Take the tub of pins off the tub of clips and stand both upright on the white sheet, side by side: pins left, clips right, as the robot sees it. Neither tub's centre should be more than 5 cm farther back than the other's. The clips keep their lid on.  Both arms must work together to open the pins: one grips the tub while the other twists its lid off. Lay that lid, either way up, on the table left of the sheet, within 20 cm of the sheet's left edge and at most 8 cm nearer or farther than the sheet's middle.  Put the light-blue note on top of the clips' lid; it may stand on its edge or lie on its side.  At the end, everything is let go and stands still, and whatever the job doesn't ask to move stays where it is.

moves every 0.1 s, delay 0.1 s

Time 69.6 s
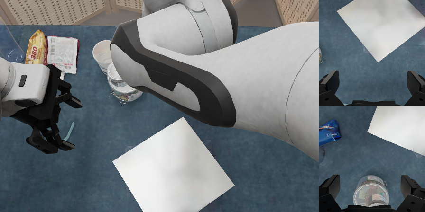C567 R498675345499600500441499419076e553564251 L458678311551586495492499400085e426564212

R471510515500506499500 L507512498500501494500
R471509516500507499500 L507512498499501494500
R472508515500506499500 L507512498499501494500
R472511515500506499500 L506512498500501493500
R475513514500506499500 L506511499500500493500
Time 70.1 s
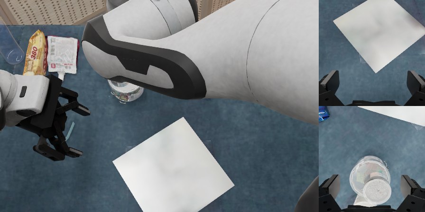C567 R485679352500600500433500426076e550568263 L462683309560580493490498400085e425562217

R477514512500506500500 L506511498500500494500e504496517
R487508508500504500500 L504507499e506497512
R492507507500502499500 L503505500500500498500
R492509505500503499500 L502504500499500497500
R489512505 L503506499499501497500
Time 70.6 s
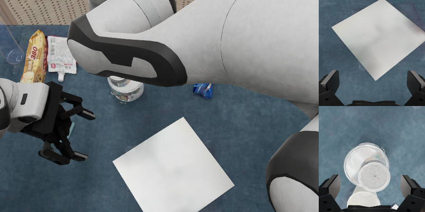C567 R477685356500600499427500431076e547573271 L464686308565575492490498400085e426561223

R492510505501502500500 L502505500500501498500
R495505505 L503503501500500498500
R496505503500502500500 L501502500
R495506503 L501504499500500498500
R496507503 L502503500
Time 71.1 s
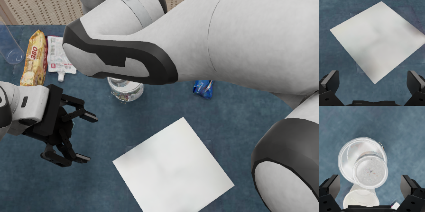C567 R474688358500600499425500434076e545576275 L465688308568573492490499401085e426561226

R497507503500501499500 L502503500
R497505502 L501502500500501499500
R498503502
hold
hold
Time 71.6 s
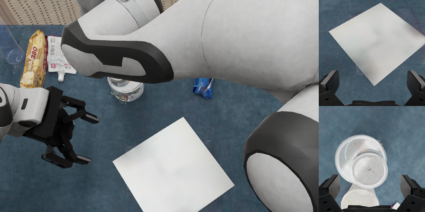C567 R473690358500600499424500434076e544578276 L465689307569572491489499401085e426561228

hold
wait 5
R500503500
R501505500
R501510500
R500512500
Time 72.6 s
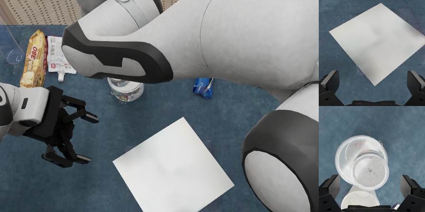C567 R474692358501600499424500434076e544578277 L465689308569572491489499401085e426561228

R500509500
R500507500
R500505500
R500508500
R500508500
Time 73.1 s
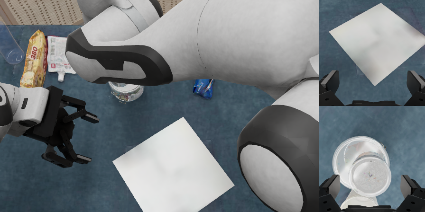C567 R474697358501600499425500434076e543580279 L465689308569572491489499401085e426561228

R500506501
R500505500
R500503500501501501469
R500502500501501501469
R500500500500500500472
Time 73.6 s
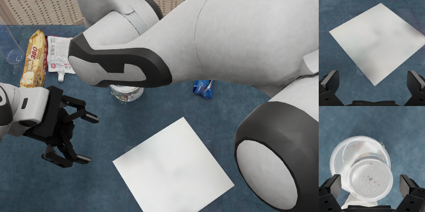C567 R474699359500600500424500435060e543580279 L465689308569572491489499401085e426561228

R500499499500500500481
R500499500500500500489
R500500500500500500489
R501499500500500500489
hold
R500497500 L501502500
R500494500 L502503500500500498500
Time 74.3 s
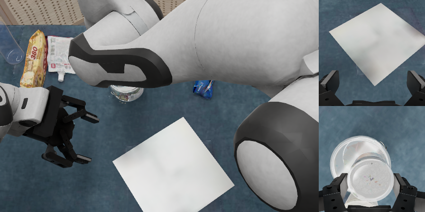C567 R474698359501600500424500435056e544579278 L465689308569572491489499401085e427560231

R502488494 L504507500499500496500
R503483488 L506509501499500495500
R505480477 L508512502499501495500
R507481471 L509512501500501494500
R507487476 L505509501500500495500
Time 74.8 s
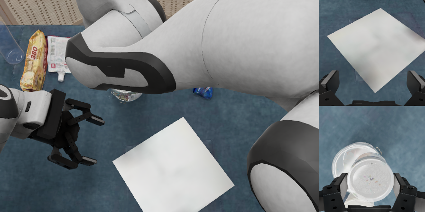C567 R476690350501600500424501435056e545573270 L469695308575565490488498401085e430560241

R507489477 L504507501500500495500
R507490474 L506507501500500495500
R508489469 L507510500499501495500
R508491467 L507511500499501495500
R508497468 L507509502499500494500
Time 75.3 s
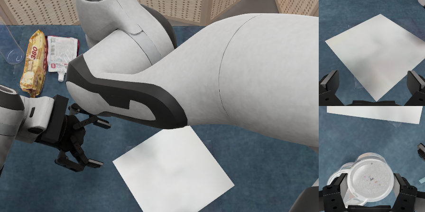C567 R480685335501600500424501435056e548566257 L472699308581557488487498401085e435562253

R508500472 L505508501500500495500
R507504472 L506509499500501495500
R507507470 L507508500500501495500
R507510470 L506509500499500495500
R507510470 L505509498499500495500
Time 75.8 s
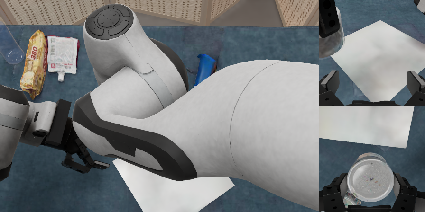C567 R484688321501600500424501435056e550562246 L474703308585550487486499401085e440565264

R508511470 L505508496499501495500
R507512471 L504508495499501495500
R506516474 L505508495500501495500
R505520476 L505509493500500494500
R505521479 L504508493499500495500
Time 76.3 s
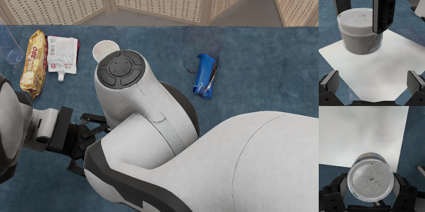C567 R488695307501600499424501435056e550561239 L477708305590542486485500401085e444570275

R503521483 L503508494499500495500
R501519488 L504506495499501495500
R501519491 L503506494499501496500
R501515493 L503505496500500497500
R500508497 L502501499
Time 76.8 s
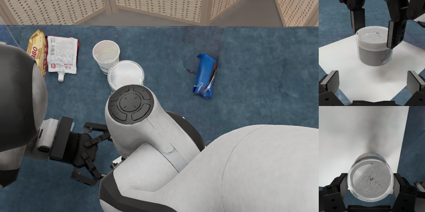C567 R490705300501600500424500435056e549562242 L478711302592535485484500401085e446576284

R499507498 L502501497499500498500
R499508498 L502503496499501498500
R499510497 L502504496500501497500
R500508498 L501503497
R500506499 L501501497499500498500
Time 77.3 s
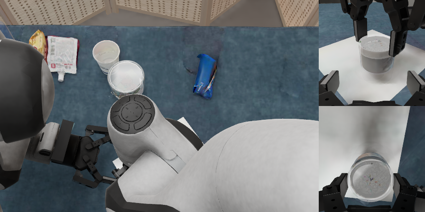C567 R490709298501600500424500435056e548562245 L478713301593532485484500401085e447578286

R500506499 L502501498
R499506500 L502502497499500498500
R499506501 L502503497
R499503501 L502501498
hold
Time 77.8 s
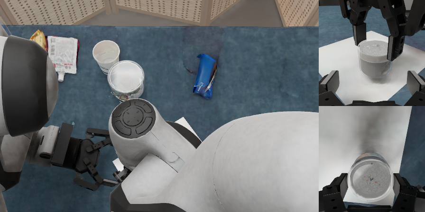C567 R490711298501600500424500435056e548563247 L479714300594530485484500401085e447580288

hold
hold
hold
hold
hold
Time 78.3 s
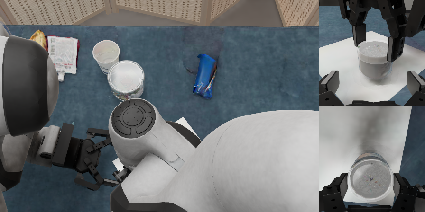C567 R490711298501600500424500435056e548563248 L479714300594530484484499401085e447580289

hold
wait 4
L503501498
L506503498
L514505497
L518508497
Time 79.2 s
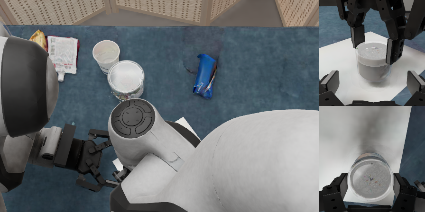C567 R490711298501600500424500435056e548563248 L482714299594530484484499401085e447580288

L513507497
L510506498
L509504499
L511505498
L507505498
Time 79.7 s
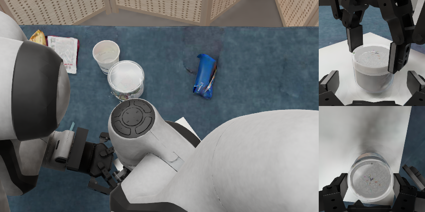C567 R490711298501600500424500435056e548563248 L489717297594530484484499401085e450581289

L505504500
L506503500
L508504499
L507504499
L505504499
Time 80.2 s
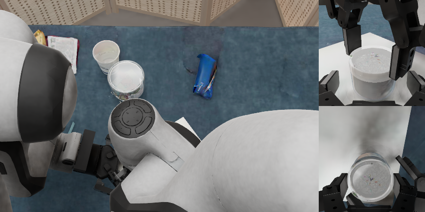C567 R490711298501600500424500435056e548563248 L491717297594530484484499401085e452582289

L505503500
L503503500501500499460
L502502500501500499460
L500502500500500499460
L500501501500500500469
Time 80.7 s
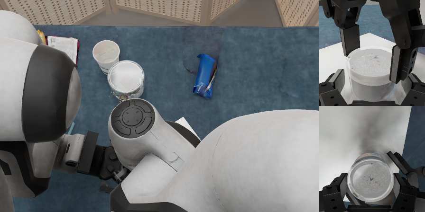C567 R490711298501600500424500435056e548563248 L492718297594529484483500401062e453582290

L500501501500500500478
L500501501500500500486
L500501501500500500486
L500501501500500500486
hold
hold
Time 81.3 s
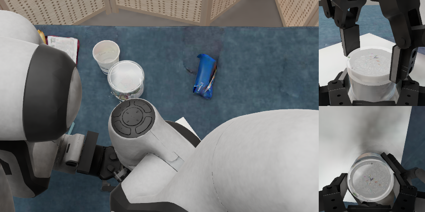C567 R490711298501600500426500433056e548563248 L493718297594529484483500401054e453583290

hold
R500500500500491500490
R500500500500482500490
R500500500500470500490 L500501501
R500500500500460500490 L500502501
R501500500500458500490 L500502502
R501500500500459501490 L500502502
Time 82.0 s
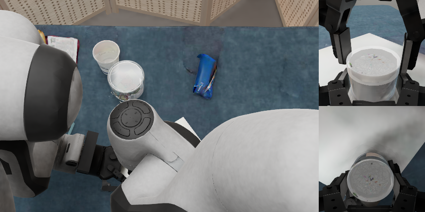C567 R490711298501600501483501402056e548563248 L493718297594529484483500401054e453583290

R500500500500458501490 L500502502
R500500500499458500490 L500502502
R501500500499463500490 L500502502
R501499500500468500490 L500501502
R501499499500482500490
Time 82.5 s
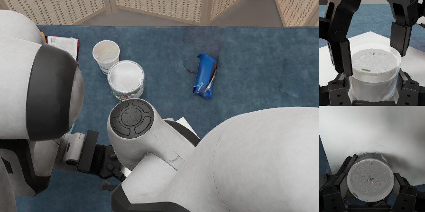C567 R490711298500600501547500412056e548563248 L492719298594530484483500401054e453583291

R502499498500495500490 L501498500
R501495499 L501499500
R501492499 L501500500
R501490499 L500502500
R501492499 L500504499
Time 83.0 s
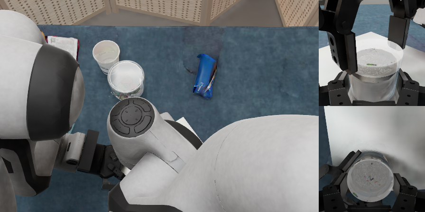C567 R490708298500600501551501414056e548562245 L493719298594529484483500401054e453584291

R502493499 L499505499
R502493499 L500505499
R502492499 L500505499
R502493499 L499505499
R502496499 L499504499
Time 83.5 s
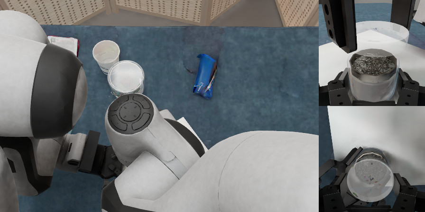C567 R490704298500600501551501414056e549562240 L493721298594530484483499401054e454585292

R502499499
R502501500
R502501500
hold
hold
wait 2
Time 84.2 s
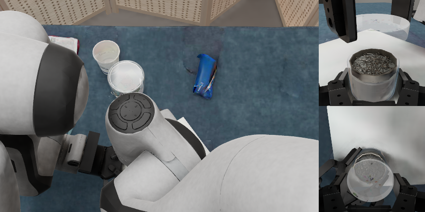C567 R490704298500600501551500414056e549561239 L493721298594529484483500401054e454586293

hold
hold
L500500500500500500531
L500499500500500500531
L500499500500500500530
L499500500500500500521
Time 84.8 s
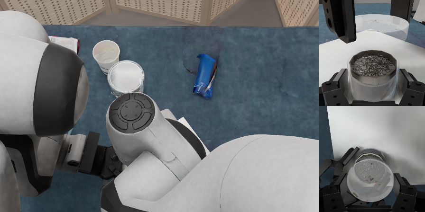C567 R490704298500600501551500414056e549561239 L493721297594529484484500401073e454586293

L499499500500500500512
hold
L495496501
L491493501
L480490503
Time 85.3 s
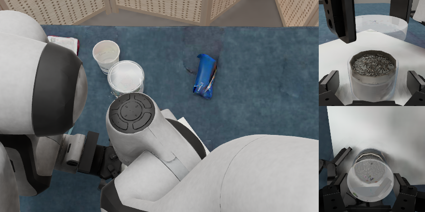C567 R490704298500600501551500414056e549561239 L491720298594529484483500401085e452585292

L473489504
L468487506
L468485506500500501500
L475487504
L478483503500500503500
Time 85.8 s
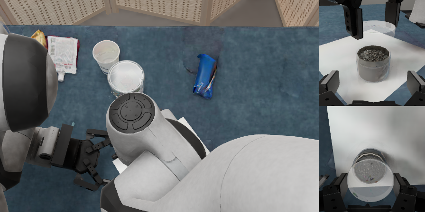C567 R490704298500600501551500414056e549561239 L475713301594531485484500401085e444578286

L478479502500500506500
L478478503501500506500
R499500500 L480475502501500509500
R498500501 L481477500501500512500
R497500501 L484474502502500512500
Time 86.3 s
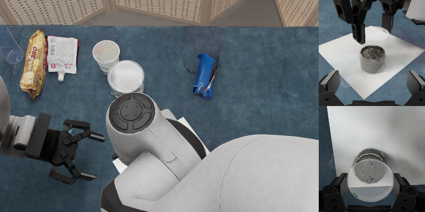C567 R490704298500600501551501414056e549562240 L465703303588544485483500401085e437569269

R490500503 L482473500502500511500
R483500505 L477478500501500513500
R482501505 L480478502501500512500
R478503507 L479478501502500512500
R471505509 L475481500501500514500
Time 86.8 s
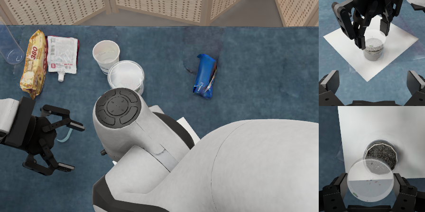C567 R483704300500600501551501414056e547563246 L454691304577563487483501401085e426561237

R469505510 L477481502501500513500
R472509510 L477480501502500512500
R473512511 L475483501502500513500
R471513509 L476483502502500512500
R474517510 L475485502501500511500e510503479
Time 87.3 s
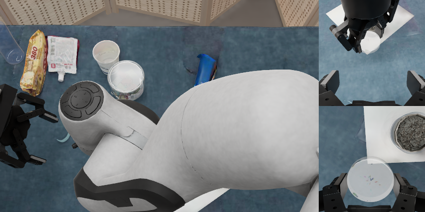C567 R466710305499600500551500414056e542570262 L439680306558581491483501401085e425563216

R479517509 L475490502500500511500
R481518506 L478491502501500511500
R488511505 L488494500501500506500
R493509505 L491497500500499504500
R496510503 L491500500500500504500
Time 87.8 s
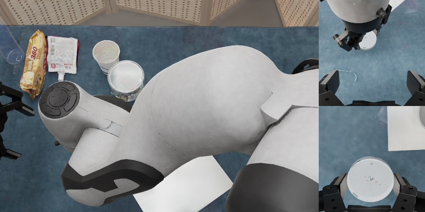C567 R460716308500600500551500414056e536576270 L431677307547588493484501401085e428564210

R494513502 L490499502500500505500
R494511503 L492499501500500503500
R496507503 L494499500500500502500
R498506502 L497499500
R499507500 L499499500
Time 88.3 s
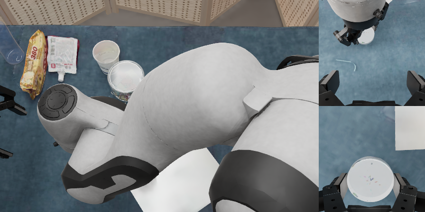C567 R458721308500600500551500414056e534579273 L427676307542590493483500401085e429564210

R499508501 L499500500500500501500
R498507501
R498505501
R499503501
hold
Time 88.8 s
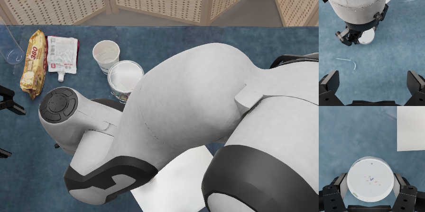C567 R457723308500600500551500414056e533580274 L427676307542591493483500401085e429564210

hold
hold
hold
R499500500500500500529
R500500500500500500529
R500500500500500500528
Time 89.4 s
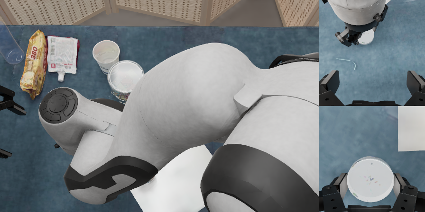C567 R457723309500600500551500414069e533580274 L427676307542591493483500401085e429564210

R500500500500500500520
R500498500500500500512
R500496500
R500488500
R501480499
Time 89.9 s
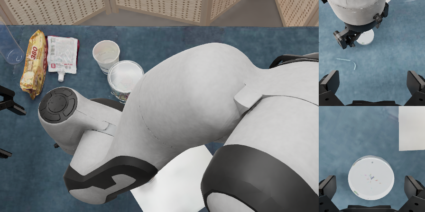C567 R457721309500600501551501414085e534579272 L427676307542591493483500401085e429564210

R504474502500497499500
R506473505501495498500
R509478513503492497500
R511482517504489497500
R513489522505486496500
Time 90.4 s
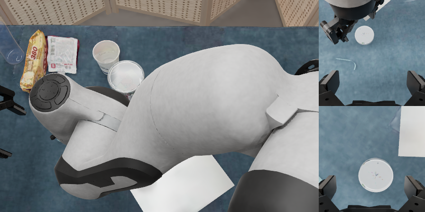C567 R460710314503600506561503421085e538574268 L427676307542591493483500401085e429564210

R515493526506484495500
R515494527507484495500
R515493526507485495500
R515492526507485495500
R515493526507484496500
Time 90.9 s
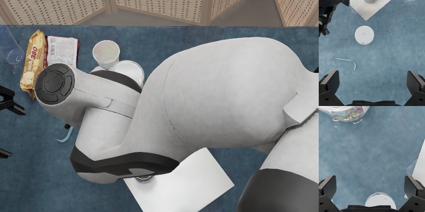C567 R468706329509597521584504445085e540573267 L427676307542591493483500401085e429564210

R514493526507484496500
R515494525506485496500
R509496514504491497500
R506498512503492498500
R506500513504490497500
